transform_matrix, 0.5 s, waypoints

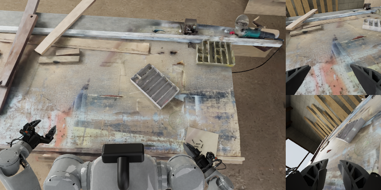R 155 -291 107, 82 57 -9, 28 -53 -80, 24. L 258 412 177, 77 -28 -57, -36 -93 -3, 79. Camera -27 -46 1275, 37 -2 -93, -2 -100 2
right matrix: 0.501 0.284 0.817 0.155 -0.629 -0.530 0.569 -0.291 0.595 -0.799 -0.087 0.107; gripper: 0.024
left matrix: 0.524 -0.360 0.772 0.258 -0.229 -0.932 -0.280 0.412 0.821 -0.030 -0.571 0.177; gripper: 0.079

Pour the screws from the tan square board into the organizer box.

right matrix: 0.064 -0.027 0.998 0.102 -0.976 -0.212 0.057 -0.344 0.210 -0.977 -0.040 0.064
